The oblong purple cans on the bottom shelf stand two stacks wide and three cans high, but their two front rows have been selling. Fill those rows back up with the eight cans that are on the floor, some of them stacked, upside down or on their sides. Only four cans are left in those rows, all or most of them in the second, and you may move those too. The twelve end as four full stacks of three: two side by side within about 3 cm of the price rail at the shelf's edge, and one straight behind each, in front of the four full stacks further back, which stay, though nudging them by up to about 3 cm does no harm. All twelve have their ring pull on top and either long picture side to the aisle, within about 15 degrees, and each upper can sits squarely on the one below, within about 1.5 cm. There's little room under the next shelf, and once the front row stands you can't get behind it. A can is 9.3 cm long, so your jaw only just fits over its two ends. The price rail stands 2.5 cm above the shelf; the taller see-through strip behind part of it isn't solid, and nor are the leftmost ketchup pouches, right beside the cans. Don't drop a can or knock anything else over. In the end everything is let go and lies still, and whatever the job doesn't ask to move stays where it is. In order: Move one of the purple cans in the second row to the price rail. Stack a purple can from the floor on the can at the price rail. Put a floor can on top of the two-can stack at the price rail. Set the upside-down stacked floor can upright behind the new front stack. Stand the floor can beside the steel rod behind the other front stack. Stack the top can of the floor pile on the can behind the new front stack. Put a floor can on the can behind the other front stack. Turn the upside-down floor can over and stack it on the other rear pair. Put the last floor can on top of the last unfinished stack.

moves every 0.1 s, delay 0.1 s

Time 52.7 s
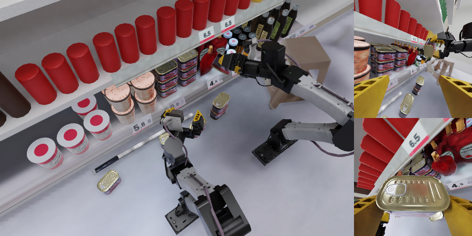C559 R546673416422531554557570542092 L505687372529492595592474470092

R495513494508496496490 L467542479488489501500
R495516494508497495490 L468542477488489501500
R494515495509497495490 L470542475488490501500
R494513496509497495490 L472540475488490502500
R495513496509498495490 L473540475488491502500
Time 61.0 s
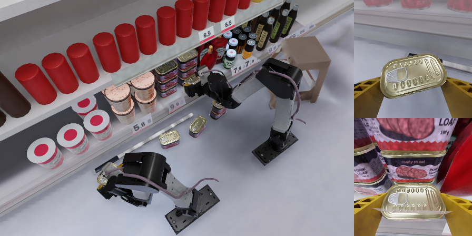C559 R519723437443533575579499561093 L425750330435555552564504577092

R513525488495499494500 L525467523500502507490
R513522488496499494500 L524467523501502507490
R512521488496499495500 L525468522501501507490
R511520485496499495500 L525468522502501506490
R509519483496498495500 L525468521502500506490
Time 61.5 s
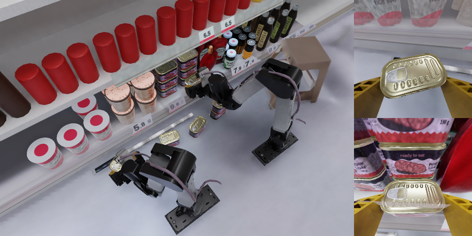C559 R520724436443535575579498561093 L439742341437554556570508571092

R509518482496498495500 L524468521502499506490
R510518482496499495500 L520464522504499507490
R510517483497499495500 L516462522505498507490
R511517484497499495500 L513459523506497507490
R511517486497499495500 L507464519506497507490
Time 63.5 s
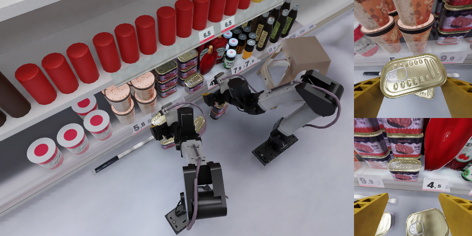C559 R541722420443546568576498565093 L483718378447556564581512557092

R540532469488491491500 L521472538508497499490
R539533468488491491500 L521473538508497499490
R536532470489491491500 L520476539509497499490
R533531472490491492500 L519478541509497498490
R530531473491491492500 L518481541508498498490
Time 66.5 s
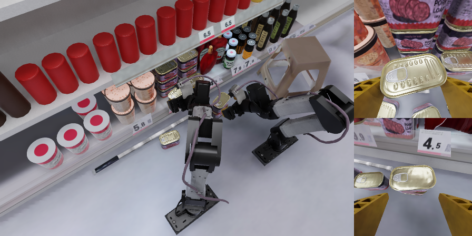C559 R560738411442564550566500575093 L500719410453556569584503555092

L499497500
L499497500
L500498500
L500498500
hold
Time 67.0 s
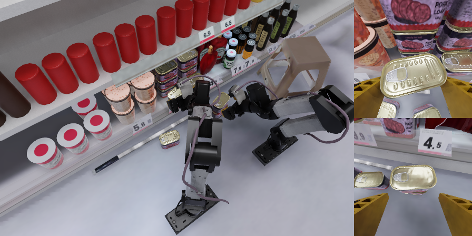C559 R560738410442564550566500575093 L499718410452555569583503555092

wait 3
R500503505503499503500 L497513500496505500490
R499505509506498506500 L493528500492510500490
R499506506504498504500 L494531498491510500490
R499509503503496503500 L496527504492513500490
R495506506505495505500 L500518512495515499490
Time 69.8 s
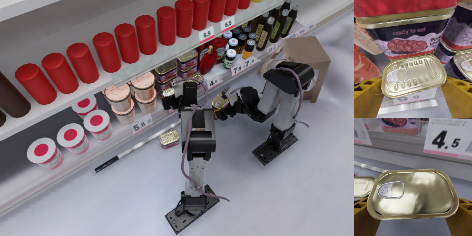C559 R553747417434556550561501579092 L493727419462554575590504543093

R489470516506500505490 L502522488494502499500
R490462515507501505490 L503525484493501499500
R491455515508502506490 L503527481492501499500
R491450514507503506490 L503527480492501499500
R492449513507504507490 L503525480492501499500
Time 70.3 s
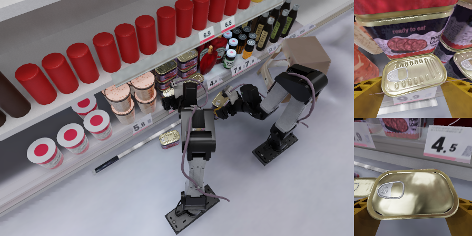C559 R553743416435559548561502579092 L494728418462554575590504543093

R493448512507505507490 L508521481493502499500
R494447511506506507490 L514519481494503499500
R495446510506506507490 L514517480495503499500
R495443511507507507490 L512517479494502499500
R495440511507507507490 L514515475493502499500
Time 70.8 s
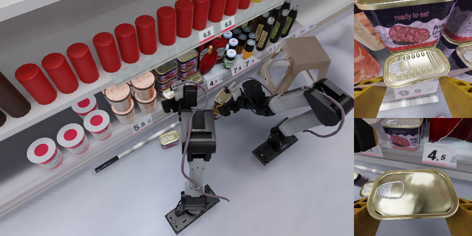C559 R554733413438561549564504576092 L494729416463555575591504542093

R495439510507508507490 L515514470492502499500
R494434510508508508490 L517510463493501500500
R494431510508509508490 L518506459494501501500
R490434512507509507490 L516512452495500502500
R487438514507509507490 L512519447496500502500
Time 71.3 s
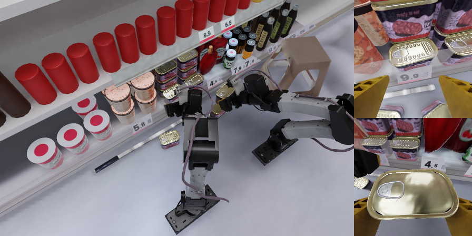C559 R554720411441562552569505572092 L499727407464555575592506540093

R486445515506509506490 L508525447495500502500
R482453517506509506490 L505529446493500501500
R476459519507509506490 L504530448493500501500
R473463520507508505490 L503531447493500500500
R480465519507507506490 L503528458493500500500
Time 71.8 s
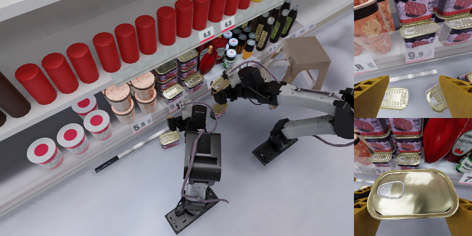C559 R547710413444561556573505568092 L501730391463554576592508539093

R479466520508508507490 L499529458493500499500
R476470520508508507490 L496530456492499498500
R470473520508508506490 L493536449490499497500
R478474518507507505490 L496531459491500497500
R478474519507507506490 L496533459491500495500
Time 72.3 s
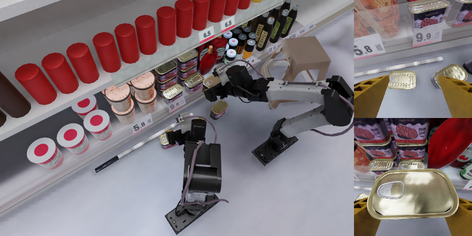C559 R538709416446560559576503565092 L499736378463557573592509539093

R476474521508507506490 L496536457490501493500
R471476522509507506490 L495541450488501492500
R479476519508506506490 L499534460489502493500
R485481519507506505490 L500538466488503492500
R487483519506506504490 L499541471487503491500
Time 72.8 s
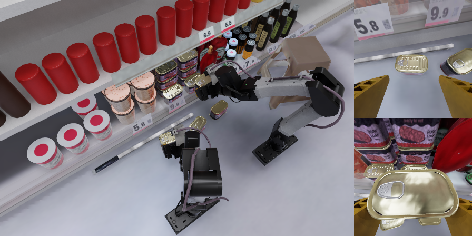C559 R530711420449559563578501563092 L495744367464562569591506541093

R486485519506506503490 L499549467484503491500
R489483518506505504490 L503539476486504493500
R491479516506504505490 L506525487491505495500
R492476515506504506490 L506515495495504497500
R493476515506504505490 L504512498496504497500
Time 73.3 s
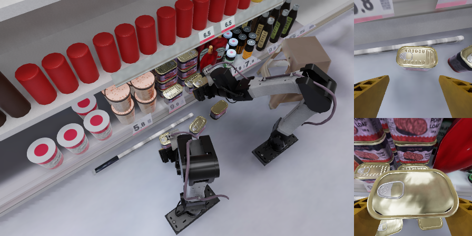C559 R529716422452561564579498561092 L492751364468568566591503541093

R493476516506504505490 L504511499496503498500
R493475516506504505490 L504510498497503498500
R493475516506504506490 L504511497496502498500
R493475516506503506490 L504512496496502498500
R494476516506503505490 L503512497496502498500
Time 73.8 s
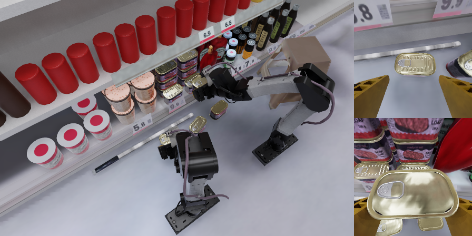C559 R528716422453561564579498561092 L491750368468565569591502540093

R494476514506503505490 L504514494495502498500
R493476514505503505490 L505514492494502498500
R494475514506503505490 L505514490494502497500
R493475514506503505490 L506515490494502497500
R494475514506503505490 L506515489494502497500
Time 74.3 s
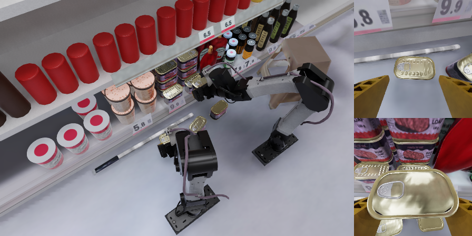C559 R528716422453561564579498561092 L490749370468564570591502541093

R495478512505503505490 L506515489494502498500
R499486509503502503490 L505513490494502498500
R501494504 L504510491495501498500
R501497501 L503507493497501499500
R499497500 L502504496
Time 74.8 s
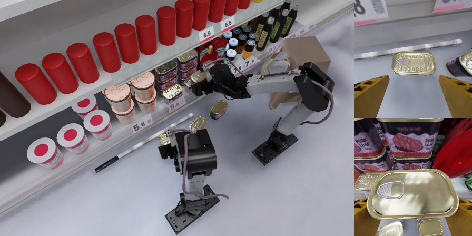C559 R526711426452556567581499559092 L491752368470568567592502539093

R499497500 L501503496
R499497500 L501502497
R499497500 L500500498
R500498500
hold
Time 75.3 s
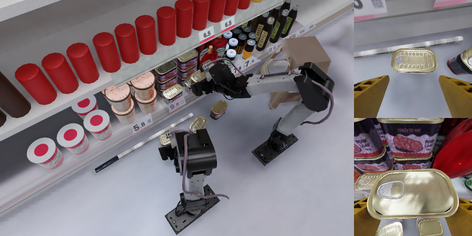C559 R526711426452556567581499559092 L492753367471569566592502539093

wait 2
R495503506500501500490 L499503503504501502500
R489508512500503499490 L498507507508502503500
R485512518499503499490 L498516504506502503500
R486519519498503497490 L497522499502502503500
R490520517498503497490 L496519502501501502500
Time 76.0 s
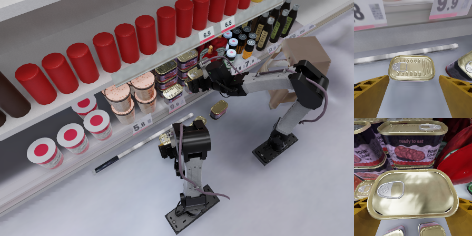C559 R522711430452554569582499557092 L491753371470559575593500537093

R491517514498501498490 L496516506
R493515510 L496513509
R494515508 L495509513
R495512504499500499490 L495511511
R497508501 L495511510
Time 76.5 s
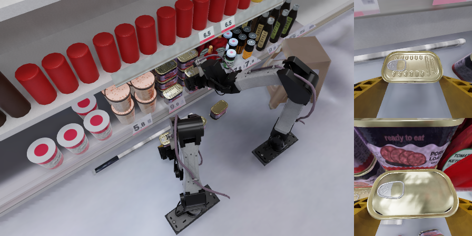C559 R519714436454554570583499555092 L490759372470559575593502536093

R498507499 L494510511
R499508499 L494509512500500500500
R499510499 L494500517502500500500
R499510499 L493492520504500501500
R501512498498499498514 L493490520504500501500
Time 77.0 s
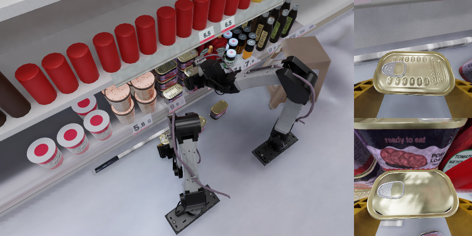C559 R519713436454554570583499555092 L489763375470559575593502536093

R502515497498499497500 L492488520504500501500
R502515497498499497500 L495493512503500500500
R502517496497499496500 L497499505501500500500
R506522494496499495500 L497500503
R508526492495499494500 L497499504
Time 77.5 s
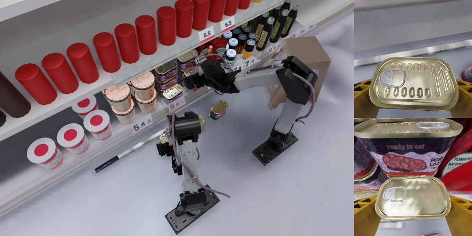C559 R519712436453552571583500555093 L488762378470559575593502536093

R510529490495499494500 L497499504501499500475
R513532488494499493500 L497499504501499500475
R514533486494499493500 L497497505501499500476
R515533485494499493500 L497495507502499500476
R512530482495498493500 L496486509503499500476
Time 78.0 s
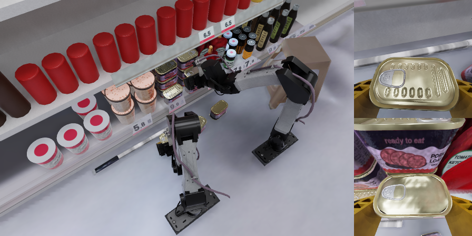C559 R519714436453553571583499555093 L488762378470559575593502536092

R509527478495497494500 L496477511504499501490
R511526479496498494500 L500469509504500501490
R512525479496498495500 L505463508504501501490
R515525476496499495500 L508461503503500500490
R518524473496499494500 L509462498502499500490
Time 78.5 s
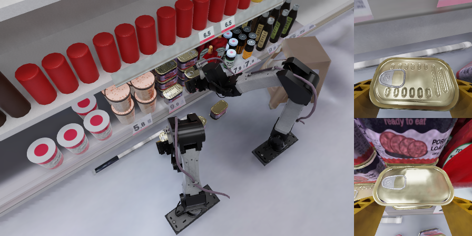C559 R521716433453554570583499556093 L488758377471563572593503536092

R522520470493502494500 L510463496502498500490
R525516470491505494500 L508464494502497500490
R522509475488511498500 L506460500505496501490
R517503481486516501500 L505456505507495501490
R516505484484520502480 L505457504506495501490
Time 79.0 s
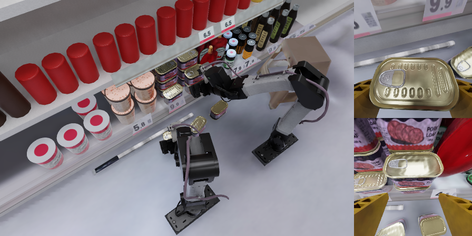C559 R526715425458560568585499553093 L494747372473568568594504533092

R515503487485522505480 L505457503506494500490
R519512487484523504489 L505453506508494501490
R521522486483523501500 L505449508509494501490
R523523489483524501500 L506448507509494501490
R523523492483525502500 L506447506508493500490
